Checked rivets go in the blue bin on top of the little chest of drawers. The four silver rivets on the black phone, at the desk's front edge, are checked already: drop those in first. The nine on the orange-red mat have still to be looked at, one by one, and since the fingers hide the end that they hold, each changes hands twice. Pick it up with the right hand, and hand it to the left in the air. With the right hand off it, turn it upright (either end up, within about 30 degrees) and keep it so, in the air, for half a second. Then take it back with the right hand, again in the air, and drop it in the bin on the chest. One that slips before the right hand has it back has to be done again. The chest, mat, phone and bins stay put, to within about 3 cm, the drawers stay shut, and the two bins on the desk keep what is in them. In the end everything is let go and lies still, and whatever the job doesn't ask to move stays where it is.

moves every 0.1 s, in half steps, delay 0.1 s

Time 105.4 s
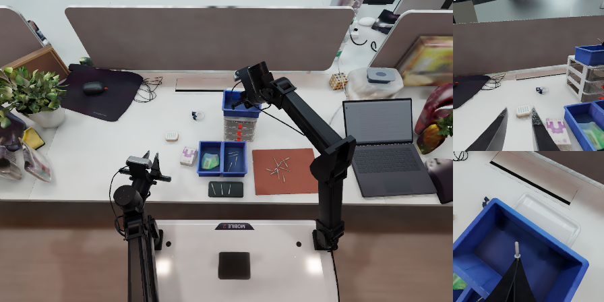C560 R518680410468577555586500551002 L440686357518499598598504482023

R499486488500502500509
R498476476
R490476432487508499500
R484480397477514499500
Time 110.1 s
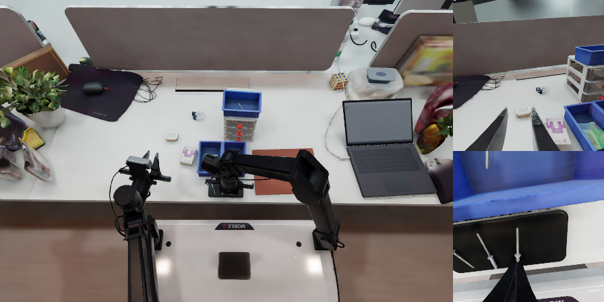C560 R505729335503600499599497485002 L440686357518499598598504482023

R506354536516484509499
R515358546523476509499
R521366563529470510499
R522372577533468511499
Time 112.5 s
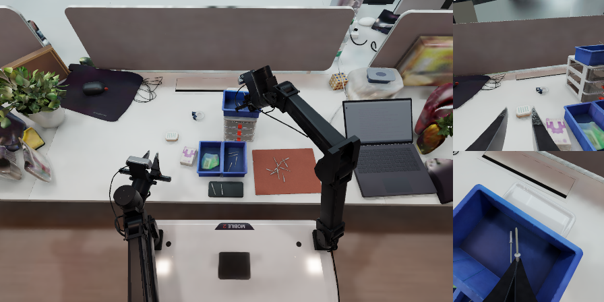C560 R522684410470578555587499549002 L440686357518499598598504482023

R498490500
R498492500
R500494500
hold
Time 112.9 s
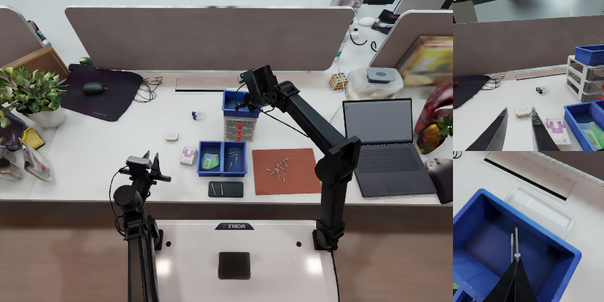C560 R522683410469577556587500549002 L440686357518499598598504482023

hold
hold
hold
R500500500500500500514
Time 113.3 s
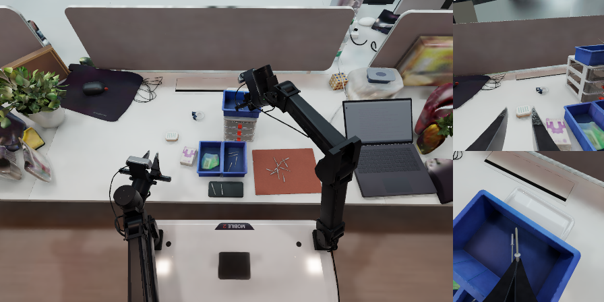C560 R522682410469576556587500549002 L440686357518499598598504482023

R500500500500500500513
R495486489500500500508
R493472479
R482456441491504498500
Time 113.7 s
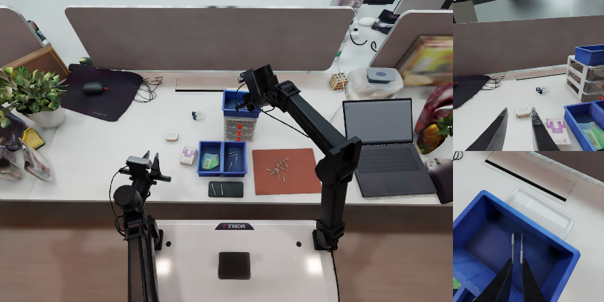C560 R521681409468576556587500549013 L440686357518499598598504482023

R472450408485508495500
R466468379476510493500
R467490368470514493500
R469516368465518490500
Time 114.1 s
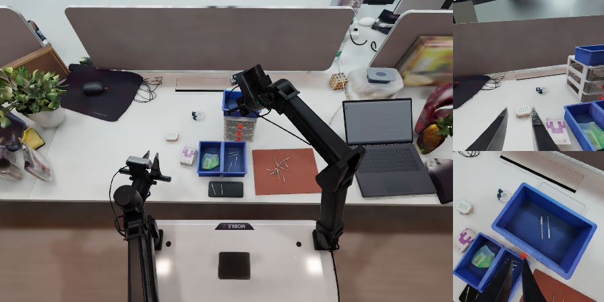C560 R514671392471581551588503547013 L440686357518499598598504482023

R469528368464520488500
R473544373464522488500
R473560377464524486500
R476578387463524482500
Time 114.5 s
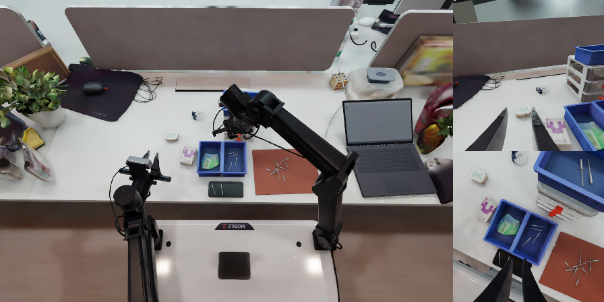C560 R505676363479592533593508536013 L440686357518499598598504482023

R477586390465524481500
R479600400467524481500
R481608408469522483500
R485622427472520484500
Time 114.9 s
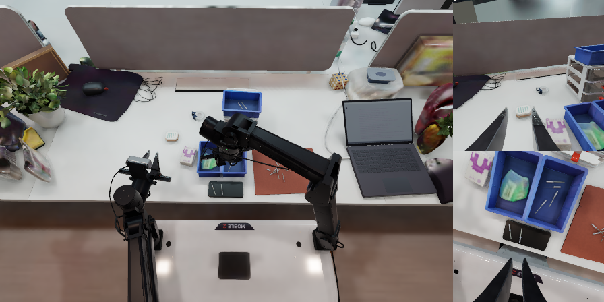C560 R500693344493599514597504523013 L440686357518499598598504482023

R484628442474520485500
R489620463481516488500
R495610477486512491500
R499578488492508494500
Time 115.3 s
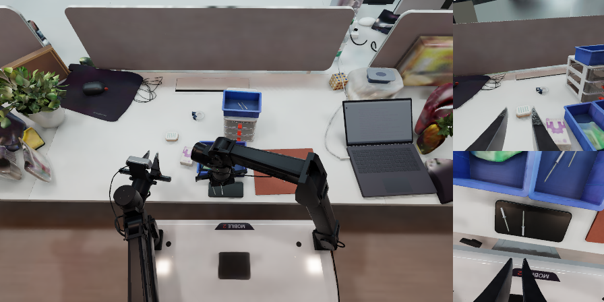C560 R497714336500600502599500515013 L440686357518499598598504482023

R501554494497504495500
R503528497
R507516496
R509510496
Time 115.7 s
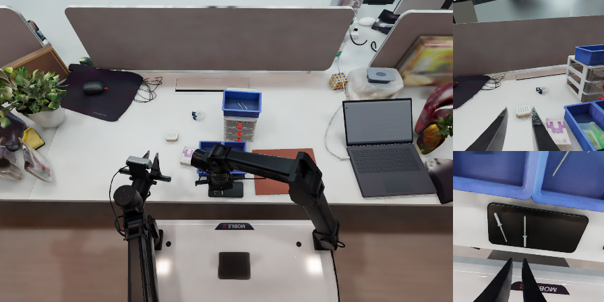C560 R496722335500600500599500513013 L440686357518499598598504482023

R509508496
R509508496
R511508495
R509506496
R508504498
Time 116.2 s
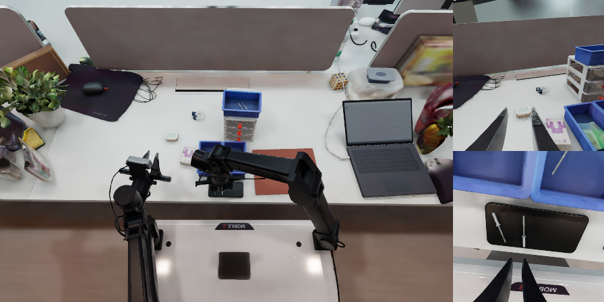C560 R497722335501600500599499512013 L440686357518499598598504482023

R504502499
hold
hold
hold
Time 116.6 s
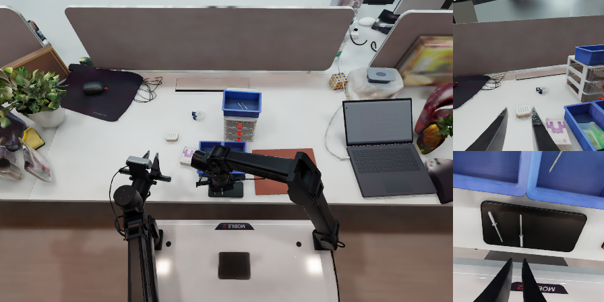C560 R497723335502600500599498512013 L440686357518499598598504482023

hold
R500510500
R502522500
R500534502
R499538502
R497534503
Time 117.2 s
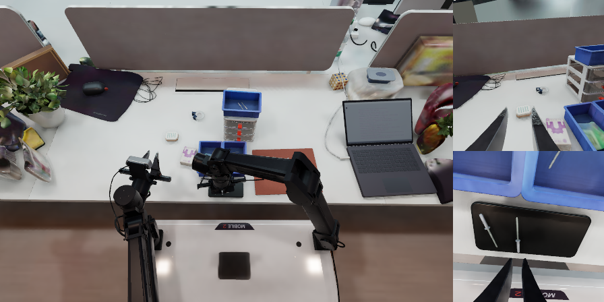C560 R498727334503600499599497512013 L440686357518499598598504482023

R497530505
R497520505
R497514505
R497508503500498502487
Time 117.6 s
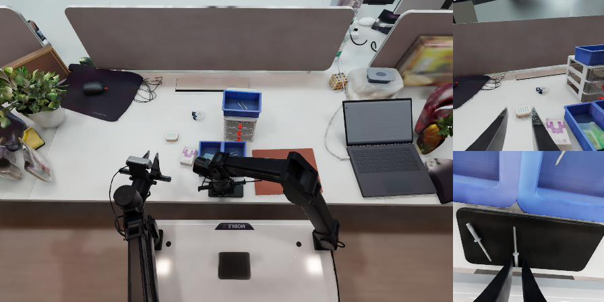C560 R498732334503600499599497512013 L440686357518499598598504482023

R497506503501498504487
R503506503
R503506503
R502486501
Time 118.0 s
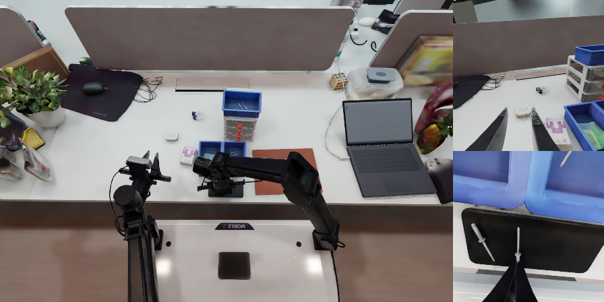C560 R498732334501600500599499512002 L440686357518499598598504482023

R502468501
R505418511502498501499
R503376522507496504499
R507354539514490509499
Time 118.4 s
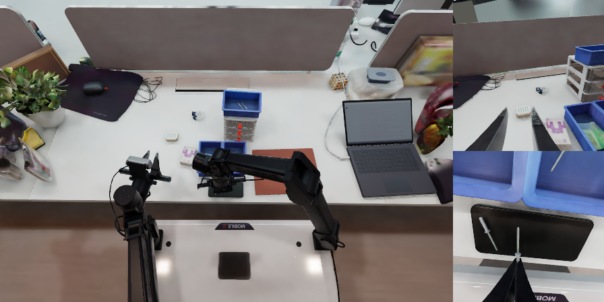C560 R498724335501600500599499513002 L440686357518499598598504482023

R516358550521484512499
R521366565527480512499
R522372579532478513499
R524384595534476515499
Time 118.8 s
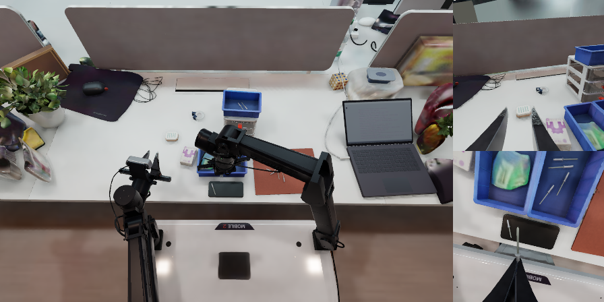C560 R499697346492599514597504523002 L440686357518499598598504482023

R524392601536476514499
R525404615538476512499
R524414622540474513499
R522430630540474511499
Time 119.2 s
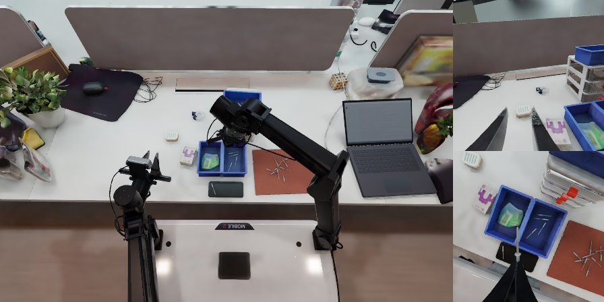C560 R504679366481592533593506537002 L440686357518499598598504482023

R522442639540476511499
R518470641536478512499
R517496644533480511499
R512526621524484507499
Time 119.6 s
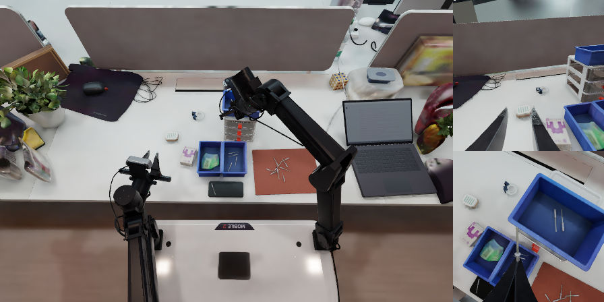C560 R511673396470581551587501549002 L440686357518499598598504482023

R506546597515490505499
R498540560508492506499
R491524533506494507499
R490500517506496507499
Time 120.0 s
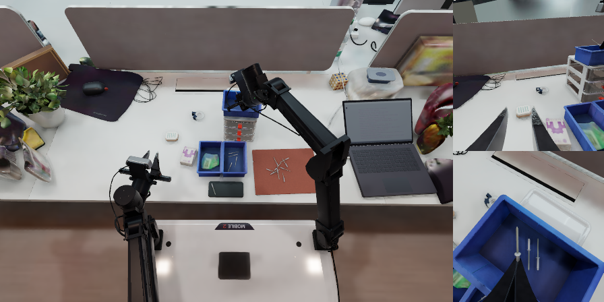C560 R515683409469579553586499551002 L440686357518499598598504482023

R490490511505496505499
R491488506505498505499
R493486506505498505499
R493486506505498505499
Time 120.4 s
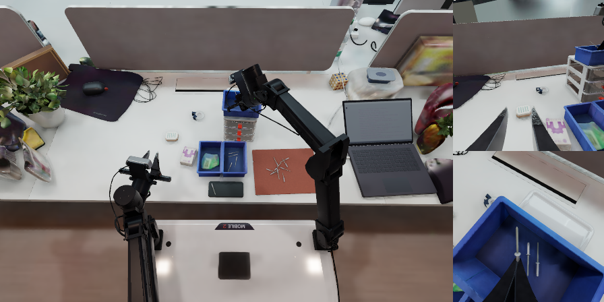C560 R514684410468578553585499552002 L440686357518499598598504482023

R495486503505498505499
R497488503
R498490500
R498490500
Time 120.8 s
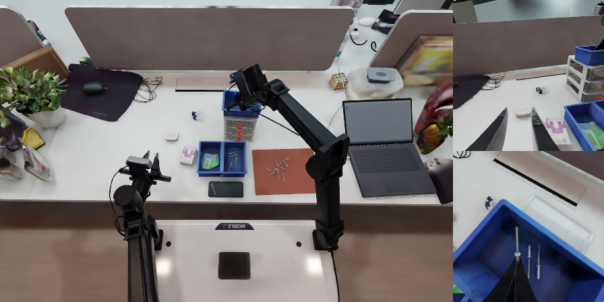C560 R513684411467577554585499553002 L440686357518499598598504482023

R500494500
hold
hold
hold
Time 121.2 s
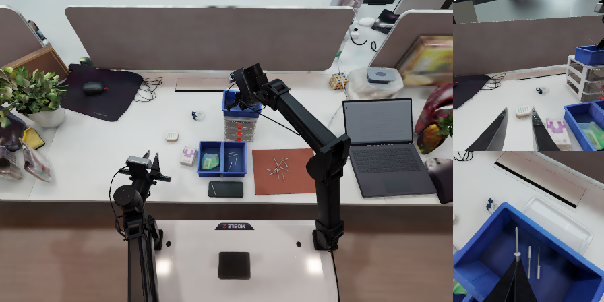C560 R513682411466576555585500553002 L440686357518499598598504482023

hold
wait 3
R500500500500500500514
R500500500500500500513
R495484489500500500508
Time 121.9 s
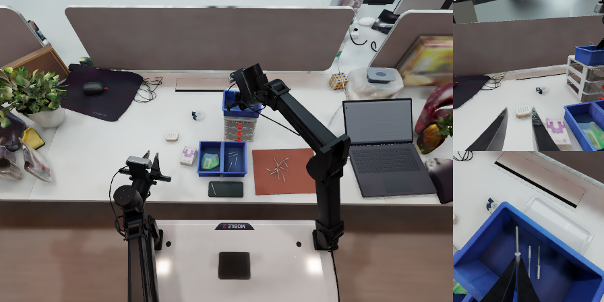C560 R513683411466577555585500553009 L440686357518499598598504482023

R493470479
R479460435491502496500
R466460399482506494500
R459490370473508490500
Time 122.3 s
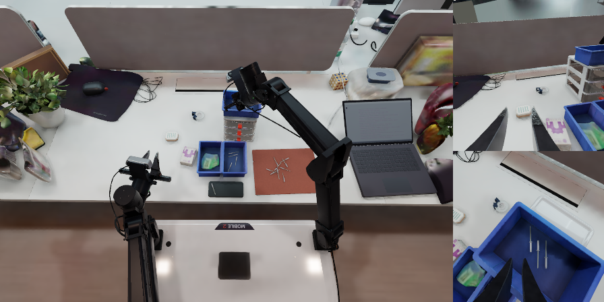C560 R510676404467578553585500553013 L440686357518499598598504482023

R462518365468510485500
R467544368465514481500
R468556372464514480500
R470574378462516478500
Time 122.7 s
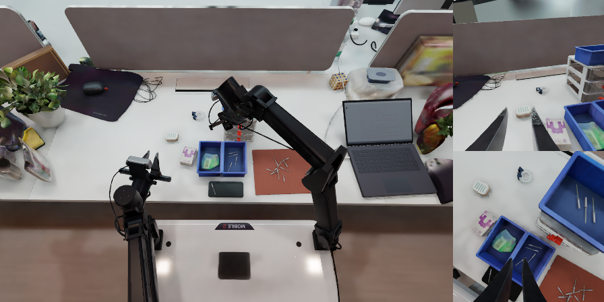C560 R500678378474588539586503550013 L440686357518499598598504482023

R472582381462516478500
R474592389464516478500
R475600393466516477500
R478612405468516479500
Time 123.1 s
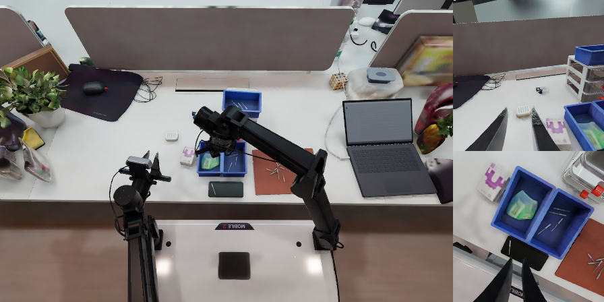C560 R492695353489598517591503542013 L440686357518499598598504482023

R482620414469514481500
R486616438476512483500
R490610455482510486500
R495580477492506492500
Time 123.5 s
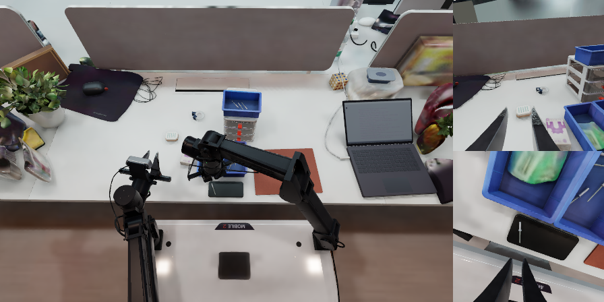C560 R489716340500600501593499536013 L440686357518499598598504482023

R499554488497504497500
R501526496
R503510497
R503504497
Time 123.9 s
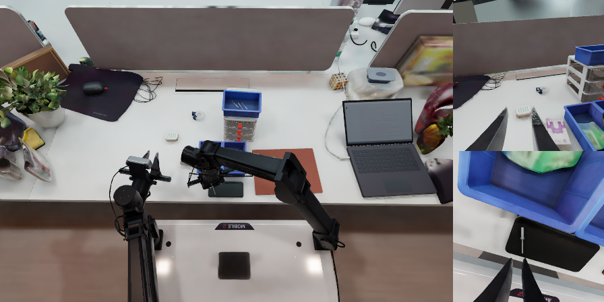C560 R488723339500600500594500535013 L440686357518499598598504482023

R507504494
R507504494
R507504494
R505502497
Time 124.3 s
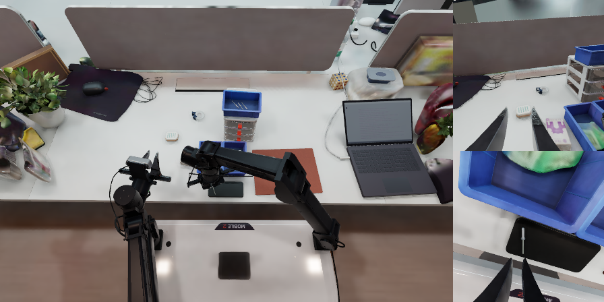C560 R488723339500600500594500535013 L440686357518499598598504482023

R505502497
R504502499
hold
hold
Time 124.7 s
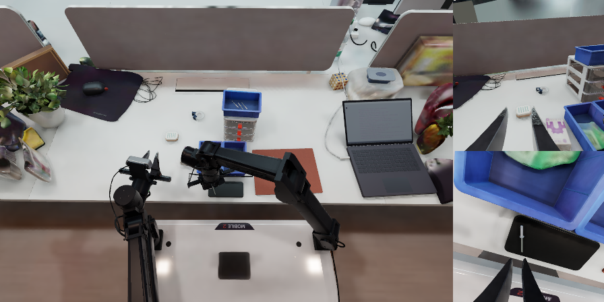C560 R489723338502600500594499534013 L440686357518499598598504482023

R502512501
R500524502
R500534502500502500500
R499540502
R497536505
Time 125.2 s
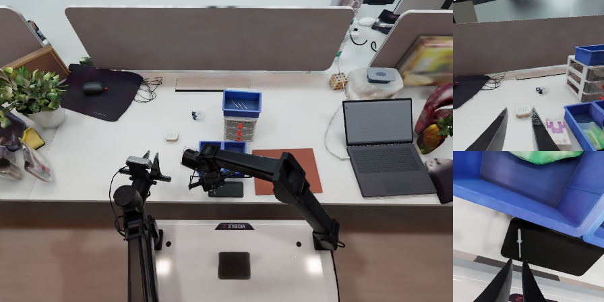C560 R490728338503600499594498534013 L440686357518499598598504482023

R497532505
R497522505
R499516504
R499508504500502502487
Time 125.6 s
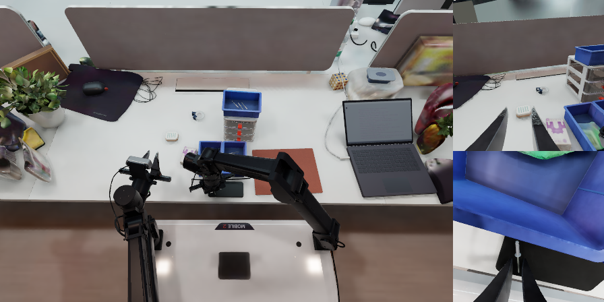C560 R490732338502600499594498534013 L440686357518499598598504482023

R497508503500502502487
R503508503
R503506503
R503486505
